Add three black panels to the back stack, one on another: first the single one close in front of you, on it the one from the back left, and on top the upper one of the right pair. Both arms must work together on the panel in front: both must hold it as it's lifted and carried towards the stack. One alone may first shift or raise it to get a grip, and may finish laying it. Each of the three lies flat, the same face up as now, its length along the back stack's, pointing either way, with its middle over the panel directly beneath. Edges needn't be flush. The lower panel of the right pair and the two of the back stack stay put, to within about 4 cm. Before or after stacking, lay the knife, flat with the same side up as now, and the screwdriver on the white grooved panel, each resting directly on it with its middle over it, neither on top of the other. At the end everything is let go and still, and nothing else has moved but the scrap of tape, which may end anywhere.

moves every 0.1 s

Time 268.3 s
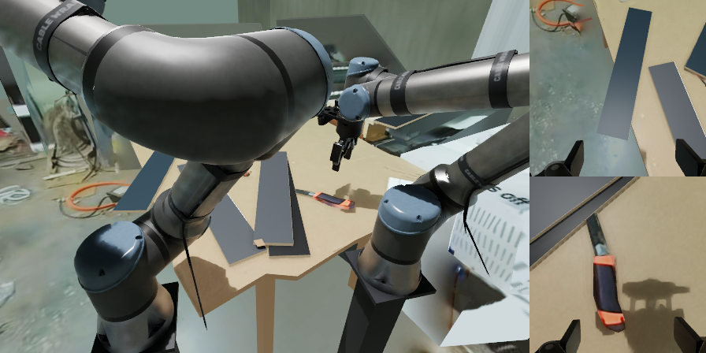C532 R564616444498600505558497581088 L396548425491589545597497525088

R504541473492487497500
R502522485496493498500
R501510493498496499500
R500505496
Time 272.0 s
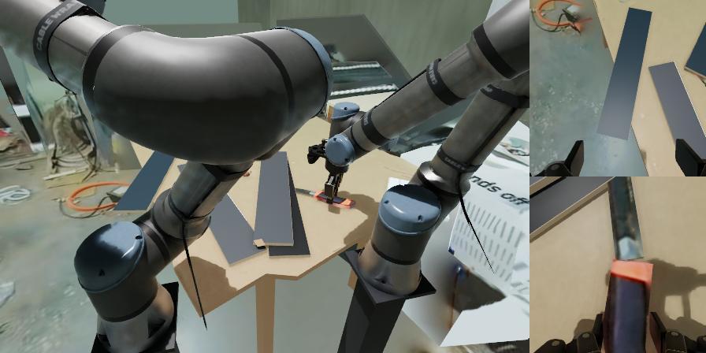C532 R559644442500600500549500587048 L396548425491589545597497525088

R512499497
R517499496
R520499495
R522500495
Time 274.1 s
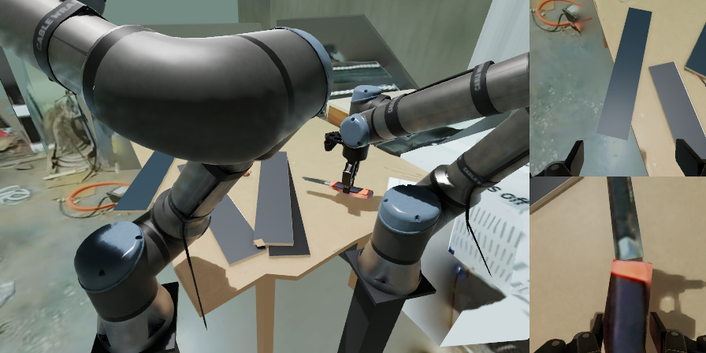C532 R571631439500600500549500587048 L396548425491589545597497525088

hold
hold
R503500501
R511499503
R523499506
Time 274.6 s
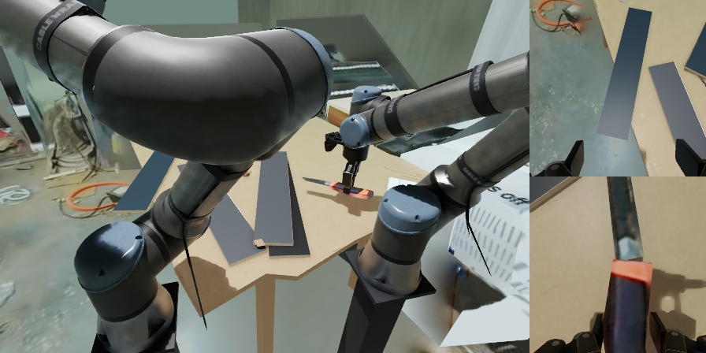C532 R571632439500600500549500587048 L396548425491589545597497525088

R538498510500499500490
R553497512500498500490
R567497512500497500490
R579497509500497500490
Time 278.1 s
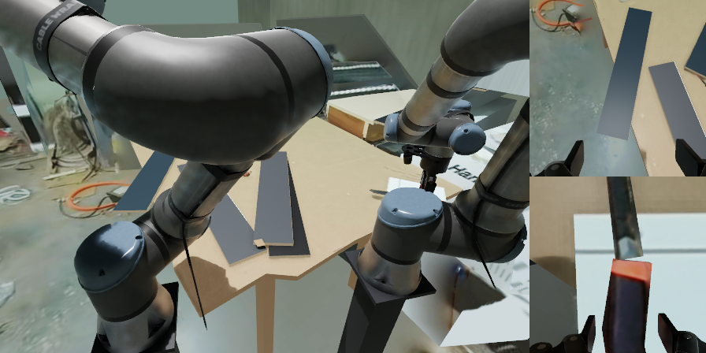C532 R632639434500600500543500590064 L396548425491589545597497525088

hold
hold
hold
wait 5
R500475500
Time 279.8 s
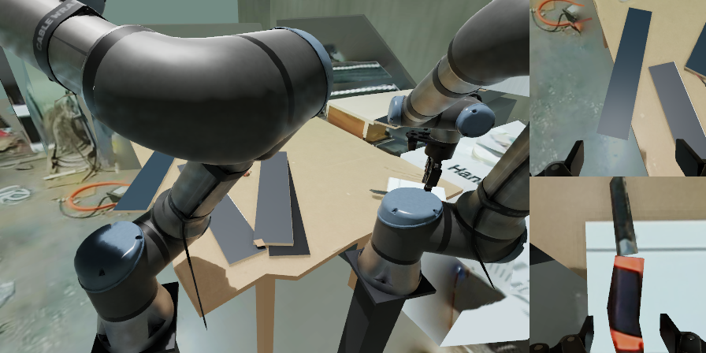C532 R632628434500600500543500590066 L396548425491589545597497525088

hold
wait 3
R499500504
R495498513
R487496527500501500500
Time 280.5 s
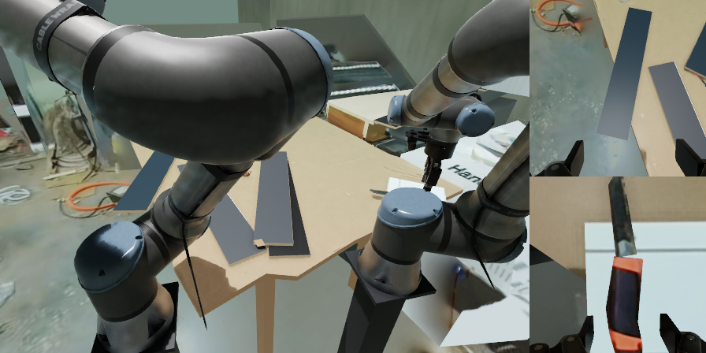C532 R632627435500600500543500590066 L396548425491589545597497525088

R477493544500503500500
R464491562500504500500
R449490578500506500500
R431489591500507500500
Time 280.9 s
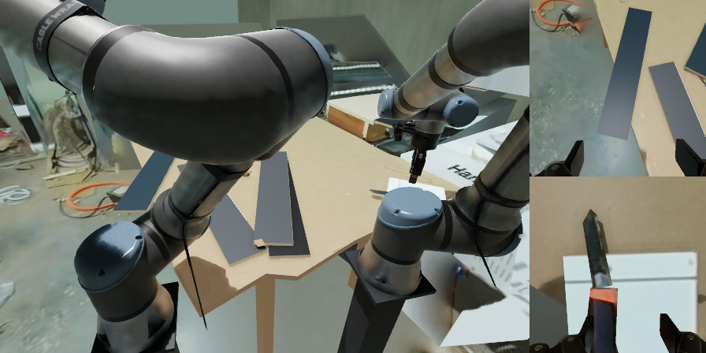C532 R624625448500600500546500589066 L396548425491589545597497525088

R412490600500508500500
R426493578500506500500
R410494580500506500500
R393497579500507500500
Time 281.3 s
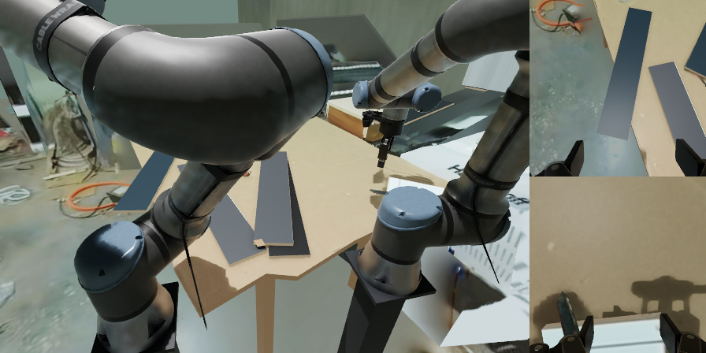C532 R605623470500600500551500586066 L396548425491589545597497525088

R411498562500506500500
R389500563500507500500
R369503560500508500500
R391503546500506500500
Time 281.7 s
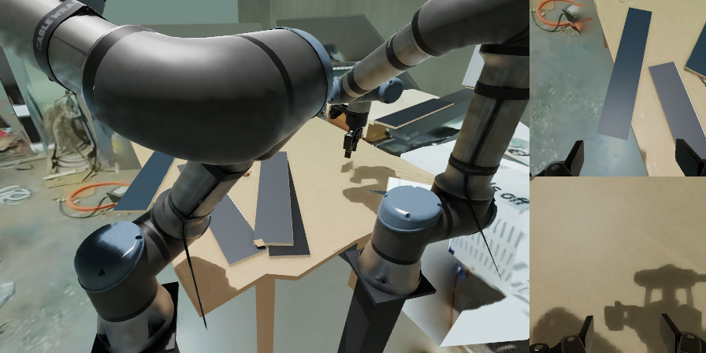C532 R579623486500600500556499583066 L396548425491589545597497525088

R370506542500507500500
R403505527499505500500
R381508524499506500500
R362511516499507500500
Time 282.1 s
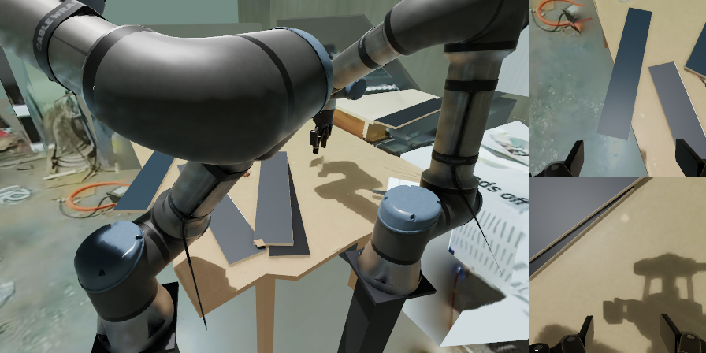C532 R551624495500600500560500580066 L396548425491589545597497525088

R386510511500505500500
R371513502500506500500
R365516493500506500500
R392513492500505500500
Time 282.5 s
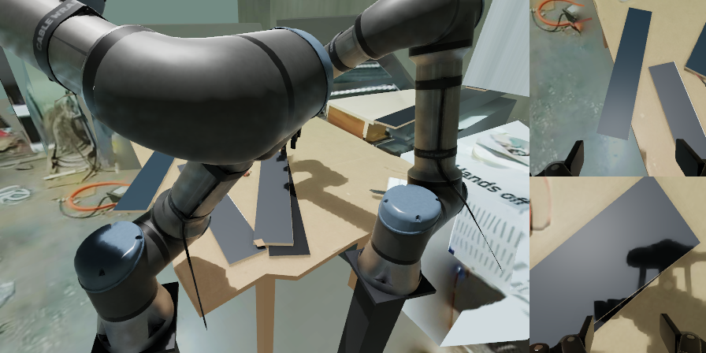C532 R525626497500600500563500577066 L396548425491589545597497525088

R387515484500505500500
R390515478500505500500
R393516474500505500500
R405514473500504500500
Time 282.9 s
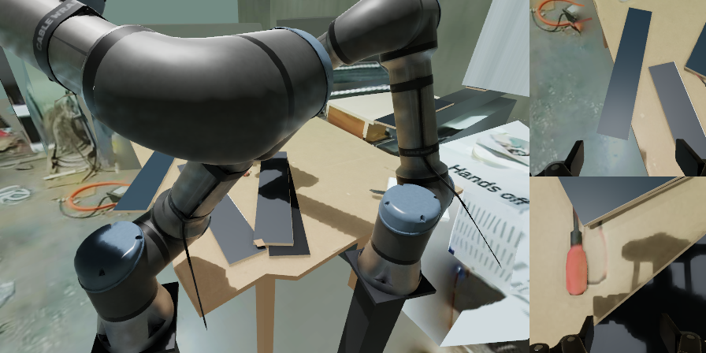C532 R494630492500600500567500574066 L396548425491589545597497525088

R427512477500503500500
R452508484
R473505490
R486503495
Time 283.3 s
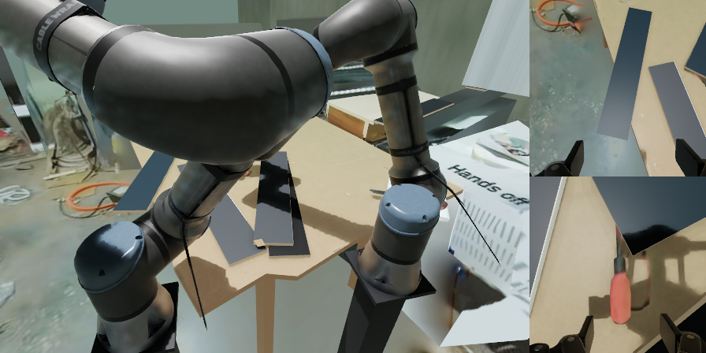C532 R480632488500600500568500573066 L396548425491589545597497525088

R493502497
R497502499
R498501499
hold
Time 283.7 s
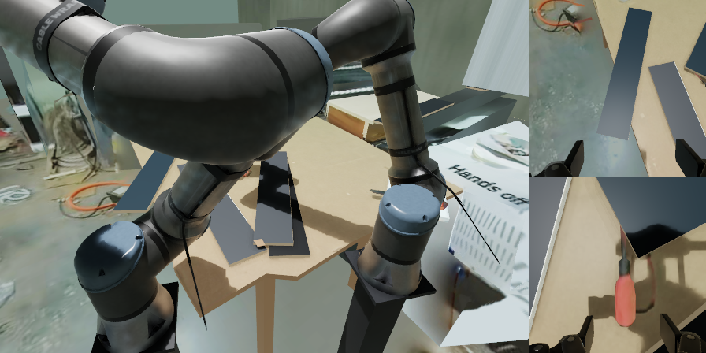C532 R479632487500600500569500573066 L396548425491589545597497525088

hold
hold
hold
R500506502500500500486
R498512503500500500486
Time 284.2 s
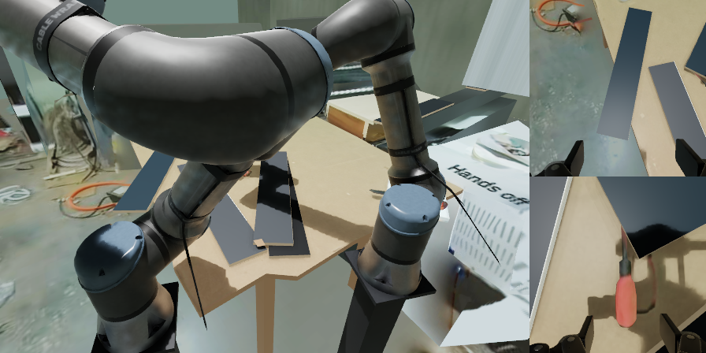C532 R479633487500600500569500573066 L396548425491589545597497525088

R497517505500499500486
R496520506
R496521506500499500495
R497521505
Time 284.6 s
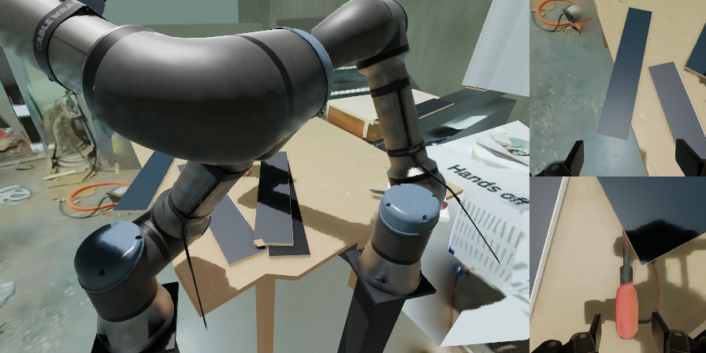C532 R478637488500600500568500573052 L396548425491589545597497525088

R498522504
R499523503
R500520502
R501515501500500500460
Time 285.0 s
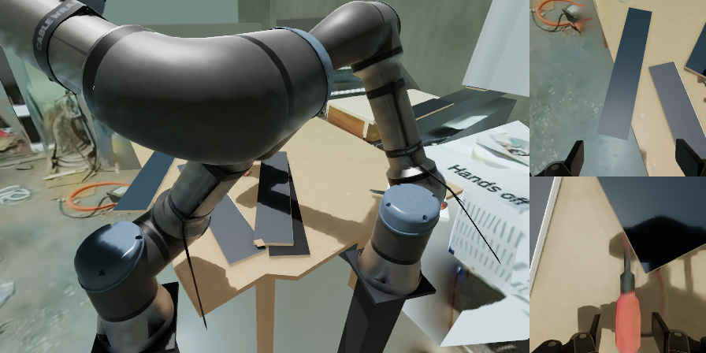C532 R477642489500600500568500574052 L396548425491589545597497525088

R501510500500500500460
R502506500500500500460
R502503500
R502502500500500500460
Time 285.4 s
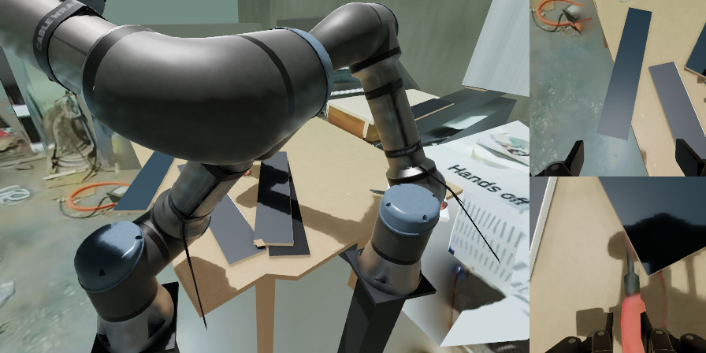C532 R477644489500600500568500574028 L396548425491589545597497525088

R502501500500500500473
R502501500499500500473
R502501500499500500473
hold
hold
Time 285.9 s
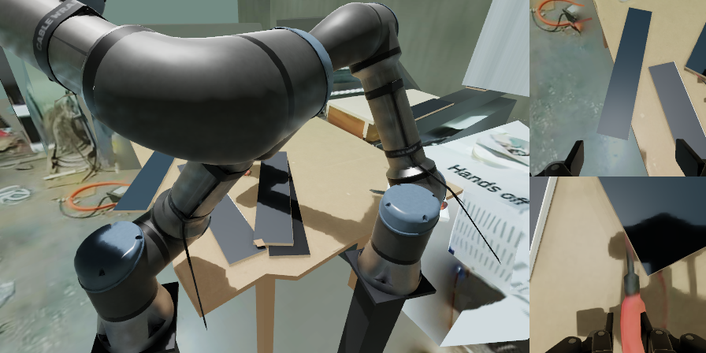C532 R477644489500600500568500574028 L396548425491589545597497525088

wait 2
R503499499499499499490
R504498497498498498490
R506498496499494498490
R507498495499491498490
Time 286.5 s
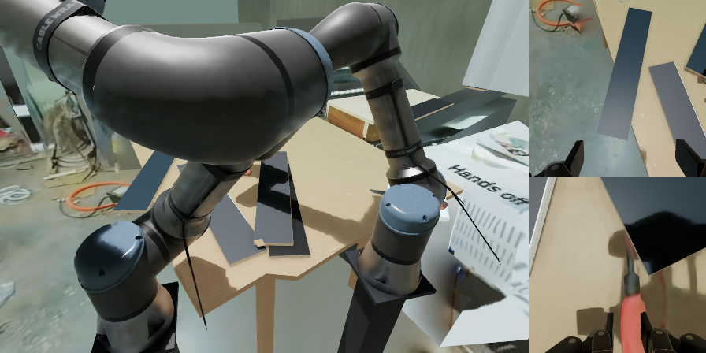C532 R478644489501600499566500575028 L396548425491589545597497525088

R507498494499486499490
R507498494500482499490
R506497494500484500490
R505495495500488500490
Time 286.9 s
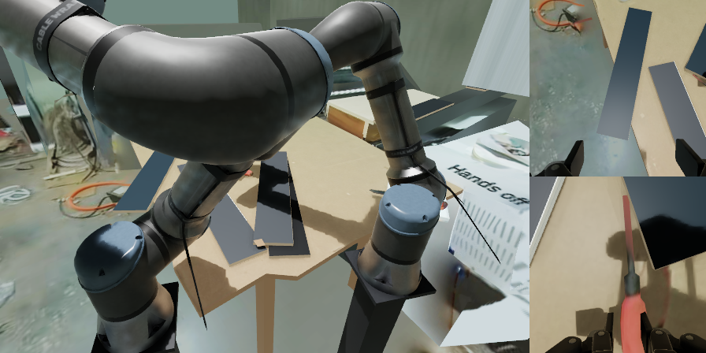C532 R480644487502600499556500583028 L396548425491589545597497525088

R507473493501493501490
R509451491502497502490
R508454492
R506463494
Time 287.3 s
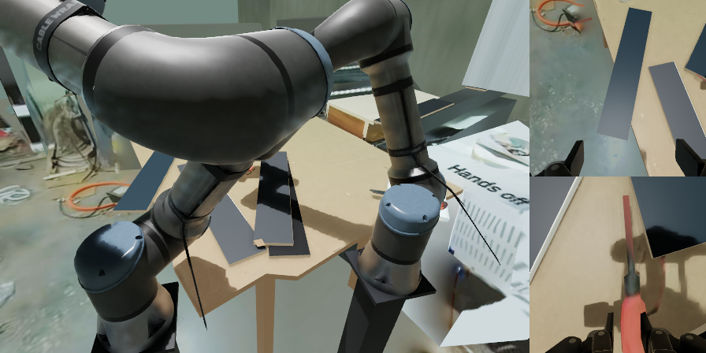C532 R481636486501600500553500585028 L396548425491589545597497525088

R504477496
R502488498
R501493499
R501496499
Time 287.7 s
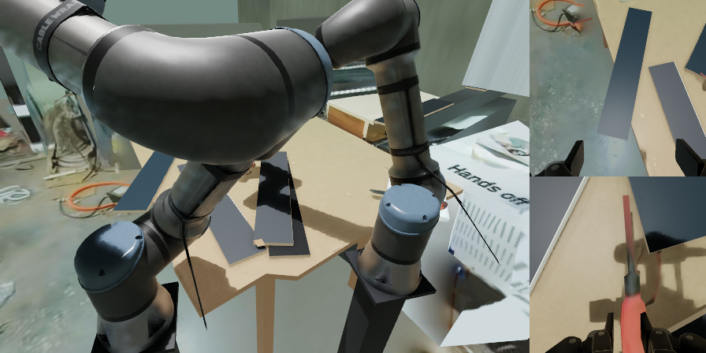C532 R482632485500600500553500585028 L396548425491589545597497525088

R501497500
hold
hold
hold
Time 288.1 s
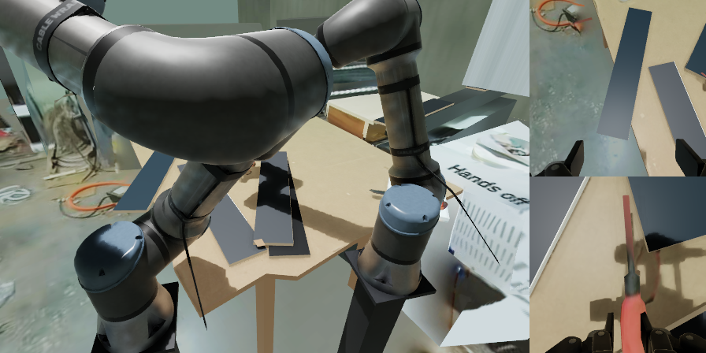C532 R482631485500600500553500585028 L396548425491589545597497525088

R505501503
R519500509
R541499519499499500490
R569497530
R598495538500498500490
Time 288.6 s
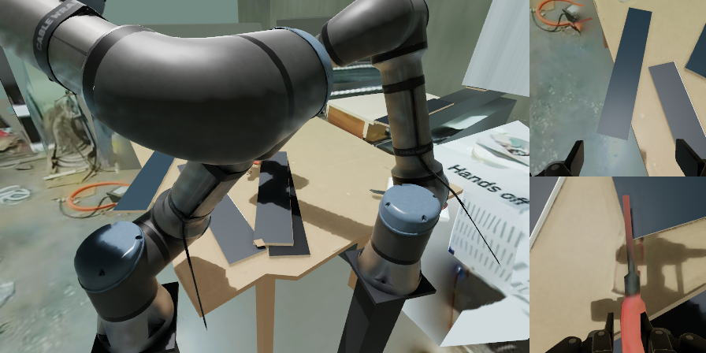C532 R491631489501600500552500585028 L396548425491589545597497525088

R627494541500497500490
R605495532
R624495528
R642495521500497500490
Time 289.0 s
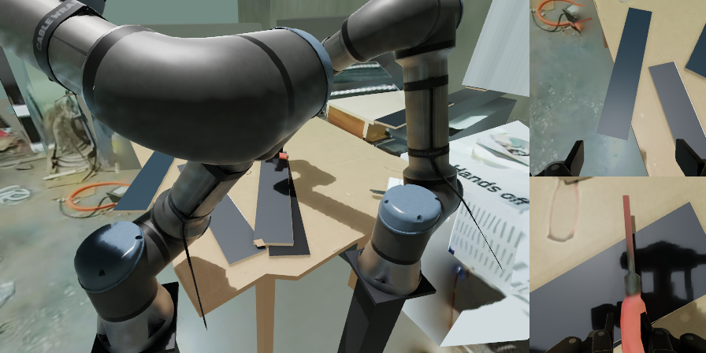C532 R519630498501600500551500586028 L396548425491589545597497525088

R617497515
R638497506
R602498501
R626498492500498501490
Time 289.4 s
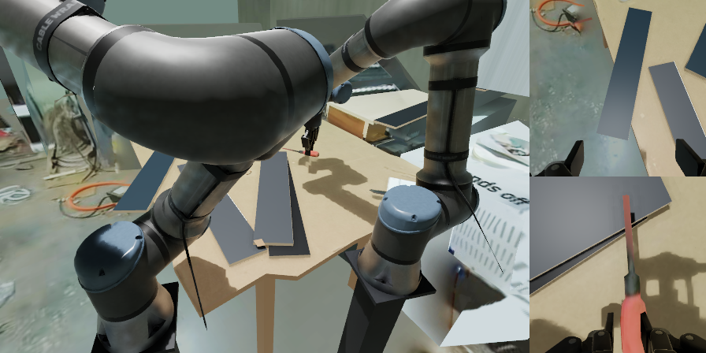C532 R549629500501600500549500587028 L396548425491589545597497525088

R645498478500497501490
R620499479
R635499465
R598500470
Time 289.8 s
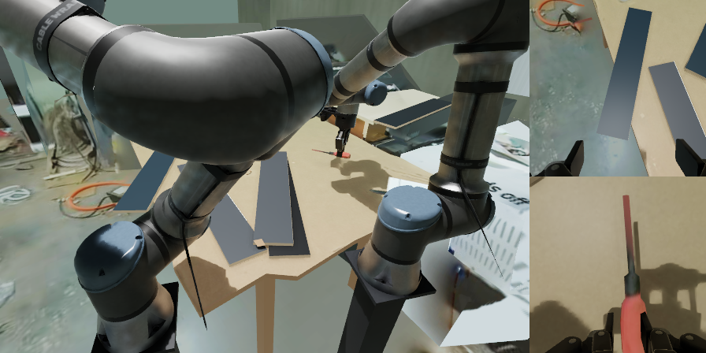C532 R581628495500600500547500588028 L396548425491589545597497525088

R612501456500498500490
R621501441500497500490
R598501449
R603502437
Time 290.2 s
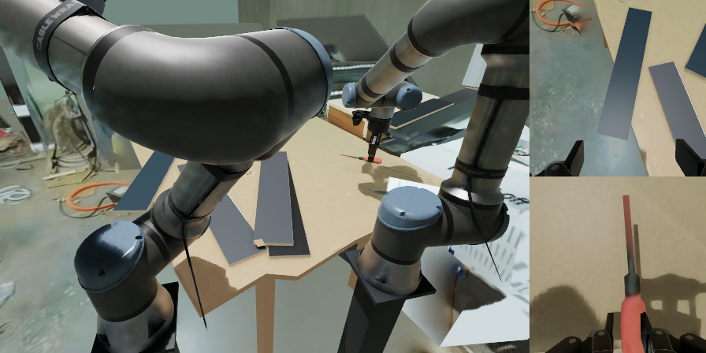C532 R605628485500600500546500589028 L396548425491589545597497525088

R599503427500498500490
R598505418500498500490
R590505414500497500490
R577505419
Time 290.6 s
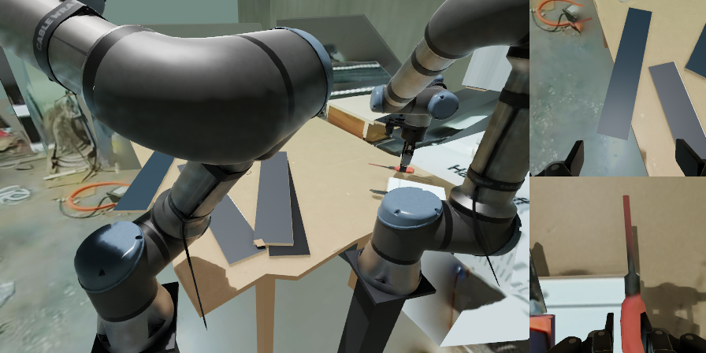C532 R628629468500600499544501590028 L396548425491589545597497525088

R560505430
R542504448
R526503466
R514502480
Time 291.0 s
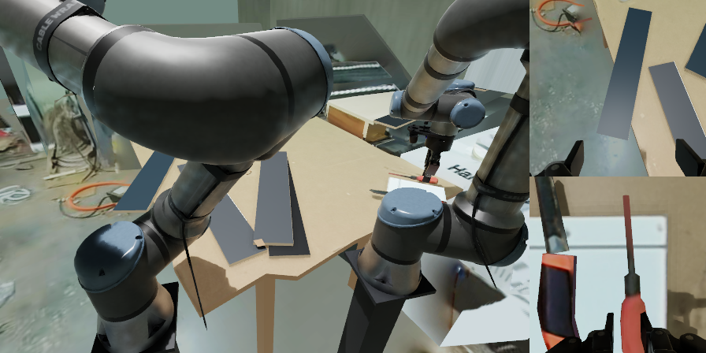C532 R642630452500600499543501590028 L396548425491589545597497525088

R507501490
R504500496
R502500498
hold
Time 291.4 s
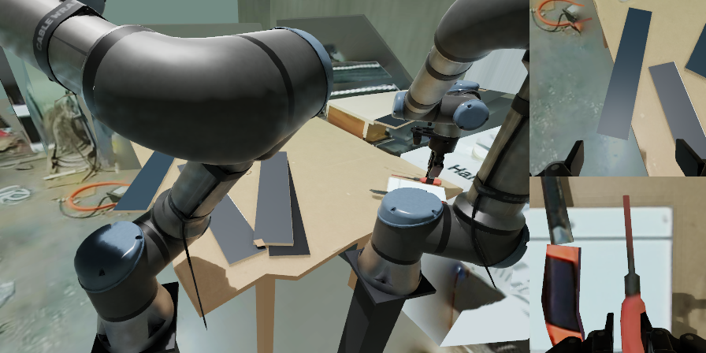C532 R644630450500600499543501590028 L396548425491589545597497525088

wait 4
R499506500
R499512500
R499518500
R498522499
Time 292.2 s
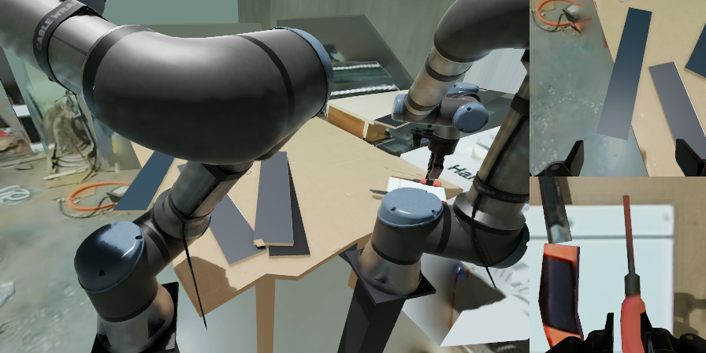C532 R644632450500600500543500590028 L396548425491589545597497525088

R498524499
R498521499
R498517499
R499513499
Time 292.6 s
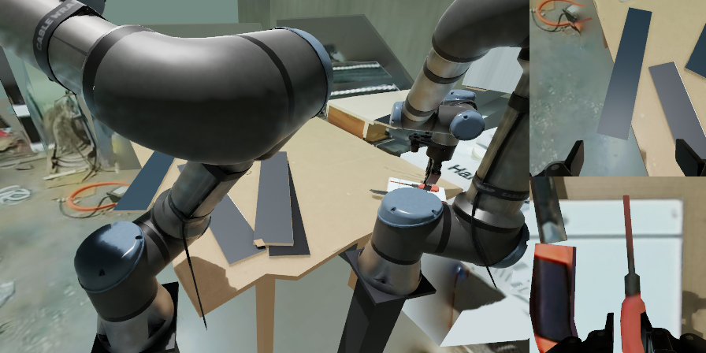C532 R644637449500600500543500590028 L396548425491589545597497525088

R499509500500500500523
R499506500500500500523
R499503500500500500523
R499502500500500500523
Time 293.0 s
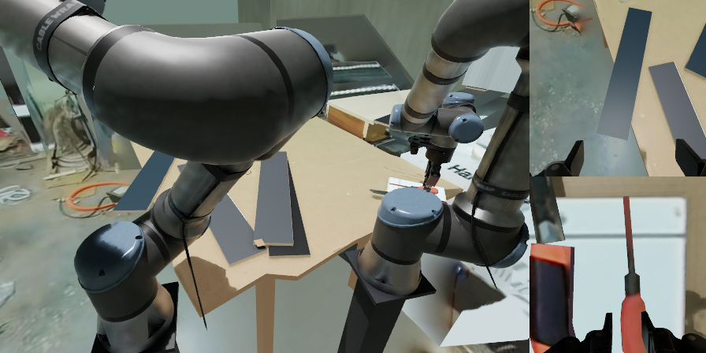C532 R643639449500600500543500590038 L396548425491589545597497525088

R499501500500500500520
R499501500500500500505
hold
hold
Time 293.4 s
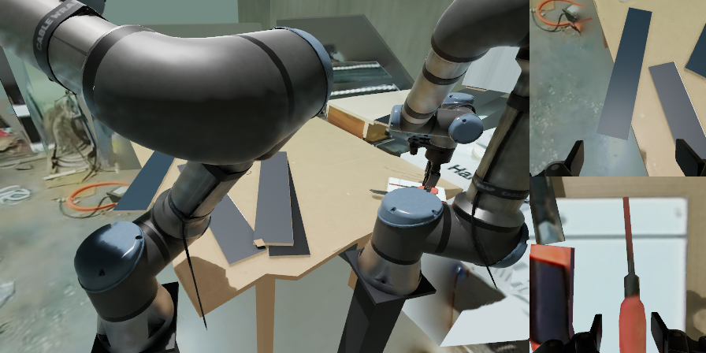C532 R643639449500600500543500590050 L396548425491589545597497525088

hold
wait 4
R500475500
R500451500
R501451501
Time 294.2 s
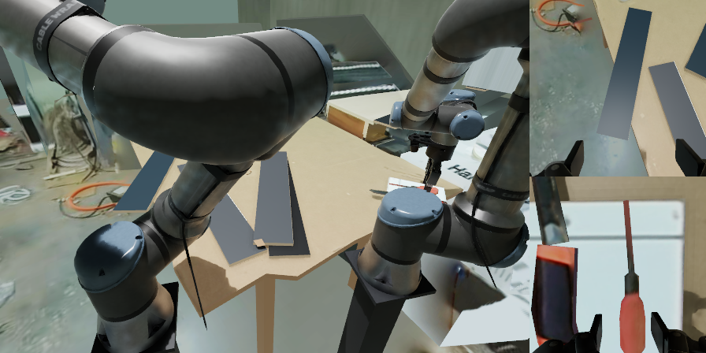C532 R643637449500600500543500590050 L396548425491589545597497525088

R501460501
R500475500
R500487500
R500493500
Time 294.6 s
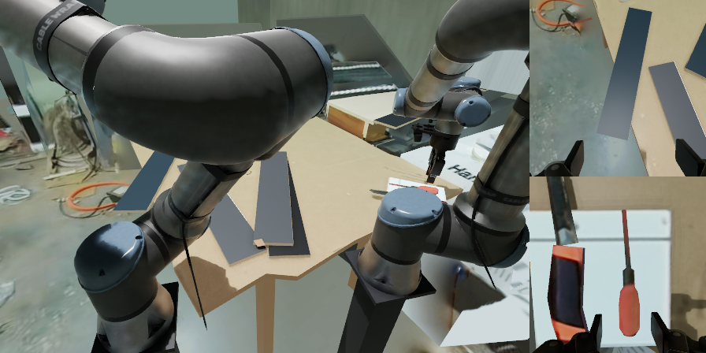C532 R643627449500600500543500590050 L396548425491589545597497525088

R500497500
hold
hold
R500502500
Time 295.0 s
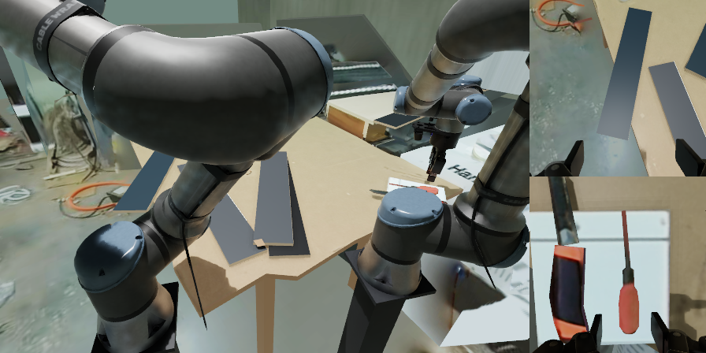C532 R643626449500600500543500590050 L396548425491589545597497525088

R500502500
R500502500
R500502500
R500502500
hold
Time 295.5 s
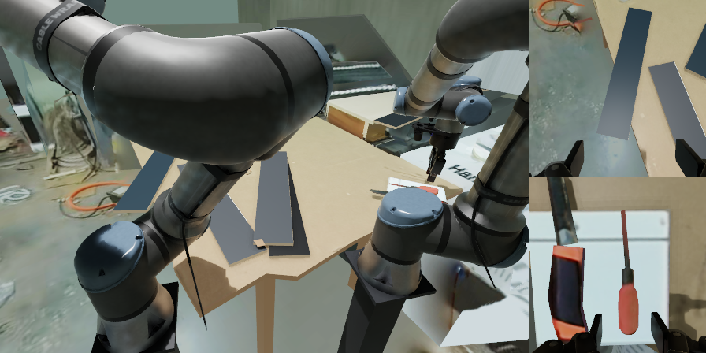C532 R643627449500600500543500590050 L396548425491589545597497525088

hold
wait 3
R498500502
R490500508500499500500
R478501518500498500500
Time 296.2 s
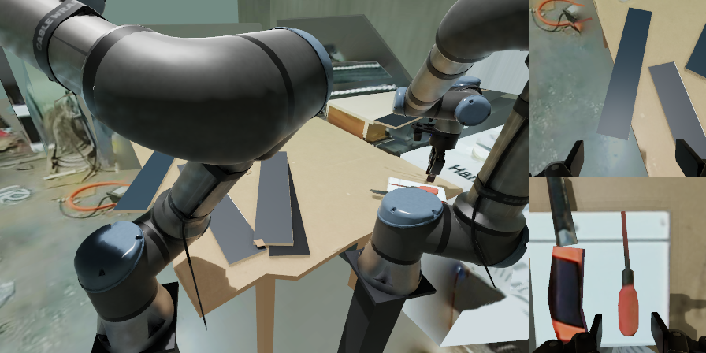C532 R643627450500600500543500590050 L396548425491589545597497525088

R463502529499496500500
R445503540499495500500
R427504549499494500500
R408505554499493500500
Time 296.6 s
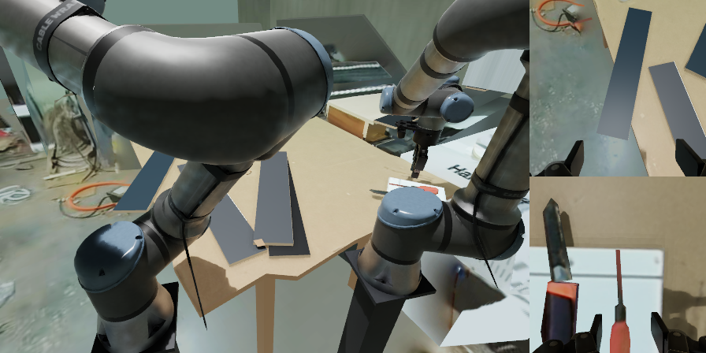C532 R631628459500600499539501592050 L396548425491589545597497525088

R390506555499492499500
R373507552499491499500
R398505538499492499500
R386506531499492499500
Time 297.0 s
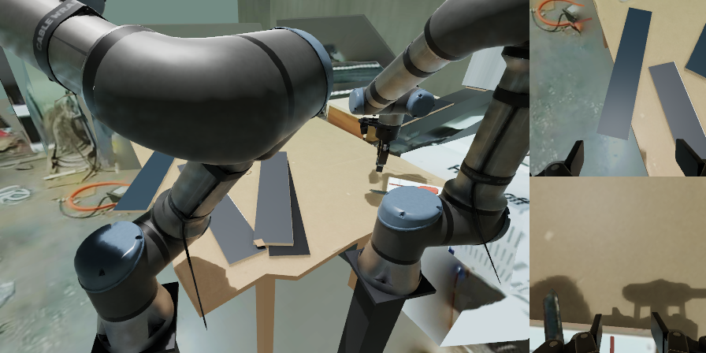C532 R607629470501600498533502594050 L396548425491589545597497525088

R374507523499491499500
R398505515500493499500
R382506508500492499500
R369507497500491498500
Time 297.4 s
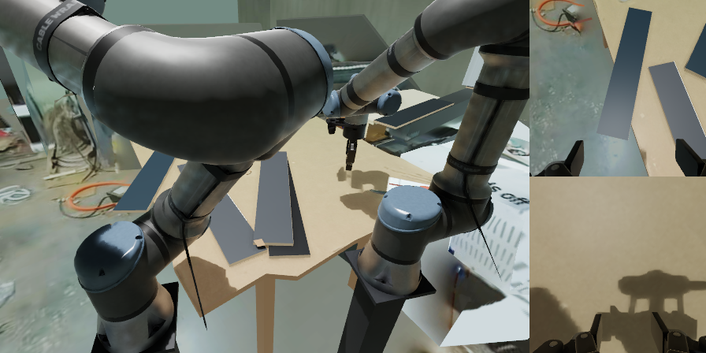C532 R581631475502600497527502596050 L396548425491589545597497525088

R394505495500493499500
R380507484500492498500
R372507471500491498500
R397506474500493499500
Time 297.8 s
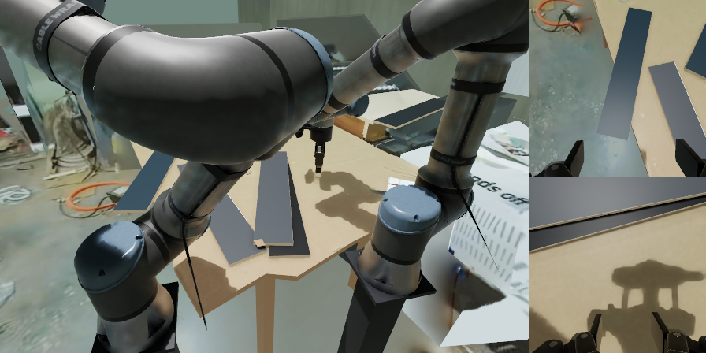C532 R548633472504600497520502598050 L396548425491589545597497525088

R389507461500492498500
R386507450501492498500
R381508437501492498500
R407506448501493499500
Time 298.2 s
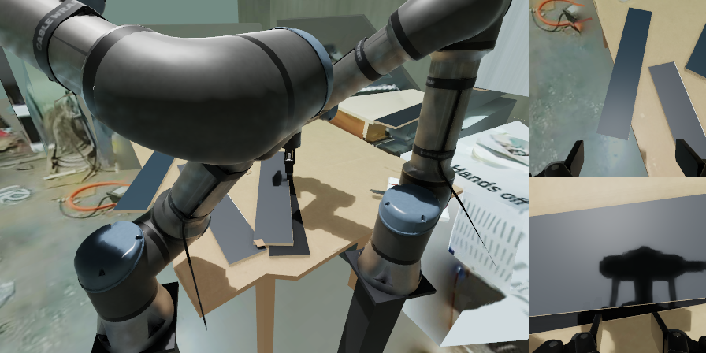C532 R521634462505600498513501599050 L396548425491589545597497525088

R411506441501493499500
R418506438501494499500
R422506435501494499500
R430506436501494499500
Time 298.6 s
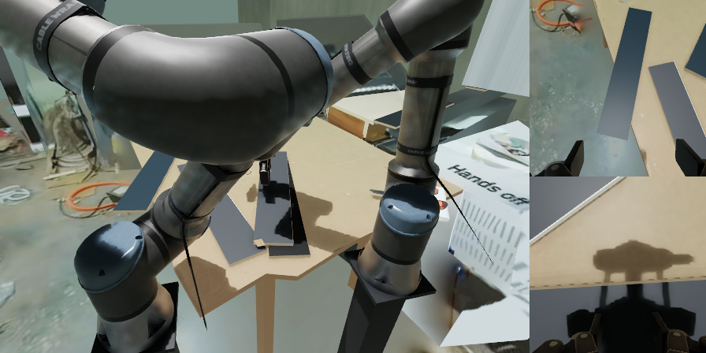C532 R501636447507600499508501600050 L396548425491589545597497525088

R443505443501495499500
R459503456501496499500
R473502471
R485501483
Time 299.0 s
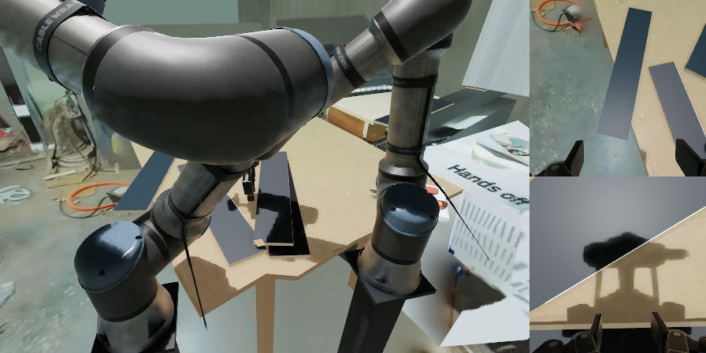C532 R490637436507600500504500600050 L396548425491589545597497525088

R492500491
R496500496
R498500498
hold
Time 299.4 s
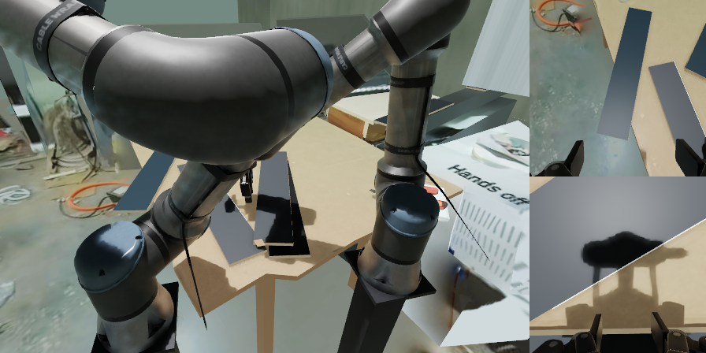C532 R488637434508600500504500600050 L396548425491589545597497525088

hold
hold
R500506500500500501538
R501512500500500501538
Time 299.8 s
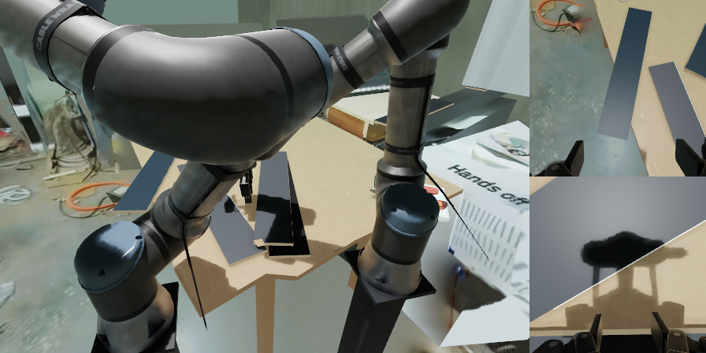C532 R488637434507600500504500600050 L396548425491589545597497525088

R502517500500500501538
R503521500500500500538
R503522500500500500527
R508518500499500500513
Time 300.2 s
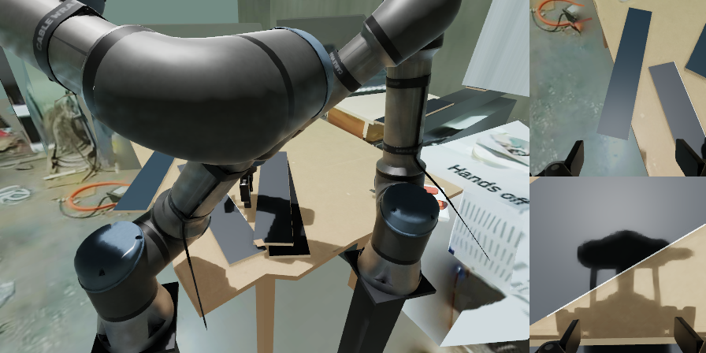C532 R488642434507600500503500600088 L396548425491589545597497525088

R513513500
R519508499500498500500
R522505498500496500500
R524502497500495500500
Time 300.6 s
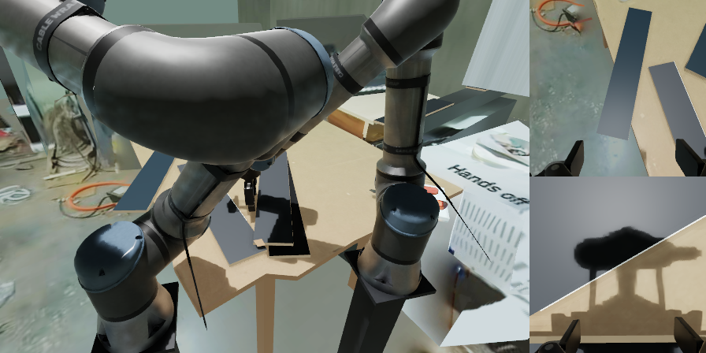C532 R492644434507600500502500600088 L396548425491589545597497525088

R522500497500494500500
R523500497500493500500
R525501497500493500500
R500500500500500500500
